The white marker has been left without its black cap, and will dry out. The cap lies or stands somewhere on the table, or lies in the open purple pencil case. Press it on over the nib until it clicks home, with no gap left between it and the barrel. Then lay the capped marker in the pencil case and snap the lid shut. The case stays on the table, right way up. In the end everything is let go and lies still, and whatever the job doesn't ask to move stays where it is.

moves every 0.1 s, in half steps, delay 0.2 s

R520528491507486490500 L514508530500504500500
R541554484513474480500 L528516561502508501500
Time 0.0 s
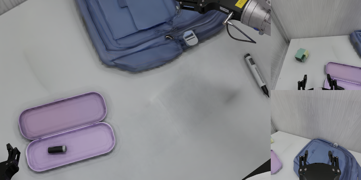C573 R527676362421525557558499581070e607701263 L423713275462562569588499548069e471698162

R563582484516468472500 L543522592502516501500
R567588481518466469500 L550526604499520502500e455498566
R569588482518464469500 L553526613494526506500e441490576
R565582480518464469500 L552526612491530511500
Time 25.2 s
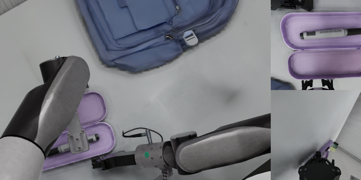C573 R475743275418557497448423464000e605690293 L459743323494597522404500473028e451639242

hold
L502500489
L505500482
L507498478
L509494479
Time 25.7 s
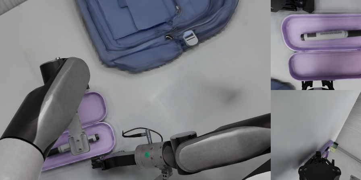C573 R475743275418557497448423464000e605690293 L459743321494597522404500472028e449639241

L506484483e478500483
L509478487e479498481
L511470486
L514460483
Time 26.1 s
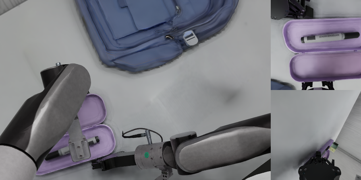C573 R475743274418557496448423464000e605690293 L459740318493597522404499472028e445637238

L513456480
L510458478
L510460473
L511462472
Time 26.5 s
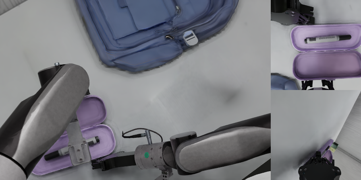C573 R475743274418557496448423464000e605690293 L461732314494597522404500472028e441633234

L511464469e475484472
L513468465e476486470
L515476462
L514482459
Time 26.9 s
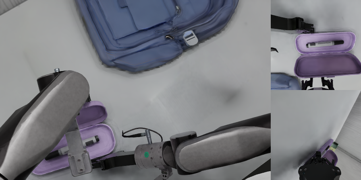C573 R475743275418557497448423464000e605690293 L463726307494598521404500472028e437628229

L514490457
L515494455
R514484493 L514504449
R529468485 L513512447
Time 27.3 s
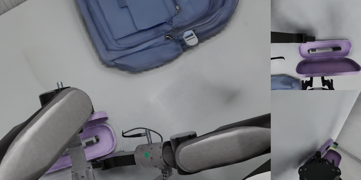C573 R475743275418557497448423464000e607689294 L466724299494597522404500472028e433626224

R545454479 L501520446488502497500
R555452478 L493524448480502494500
R563458484 L484530461480500494500
R569466492 L486538467480498494500
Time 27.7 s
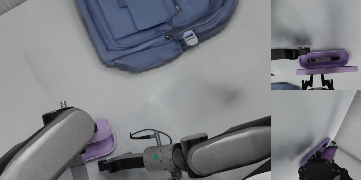C573 R482735272418557497448423464000e613684295 L467727288496599515404500473028e431626220

R574474500 L490538482488498497500
R577478502 L499536494
R572482503 L503528499
R567484503 L504524498
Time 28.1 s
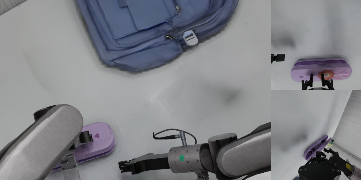C573 R496729272417556497448422464000e624673297 L464734284498600506404500473028e431629221

R539492502 L501518498
R516500498 L501516498
R500498496 L500510500
R500496496 L501510498
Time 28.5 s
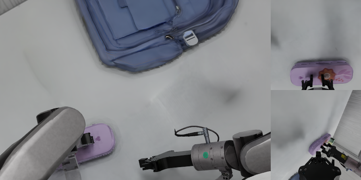C573 R504727273418557497448423464000e631664298 L464737284498600506404500473028e432631222

R500498496 L502510497
L503510495
L502510494
L502510494
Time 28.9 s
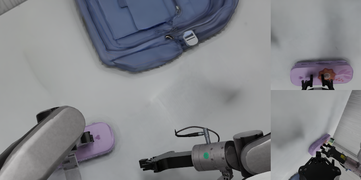C573 R504727272418557497448423464000e631664298 L464737285498600507404500473028e432631222

L502510494
L502510494
R500500500500500500540 L500480496498500499540
R500500500500500500540 L499450497498500499540
R500500500500500500540 L485422519500502500530
R500500500500500500540 L475410539502502501510
R500500500500500500529 L471422541
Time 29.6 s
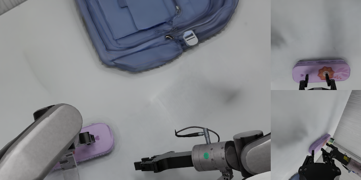C573 R504727272418557497448423464040e631664298 L464729285499600504404501473067e431627221

R500500500500500500517 L477438535
R500500500500500500505 L488468518
L496488509
hold
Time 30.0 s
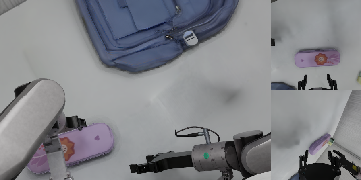C573 R504727272418557497448423464069e631664298 L459717291498600505404500473068e432621221

hold
hold
hold
hold
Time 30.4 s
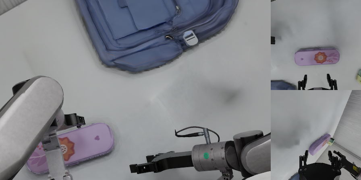C573 R504727272418557497448423464069e631664298 L459717291498600505404500473068e432620221

hold
hold
hold
hold
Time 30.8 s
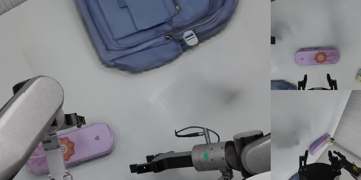C573 R504727272418557497448423464069e631664298 L459717291498600506404500473068e432620221

hold
hold
hold
hold
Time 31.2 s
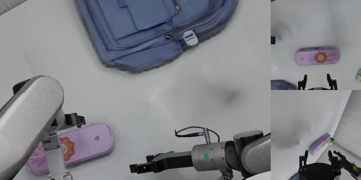C573 R504727272418557497448423464069e631664298 L459717291498600506404500473068e432620221

done
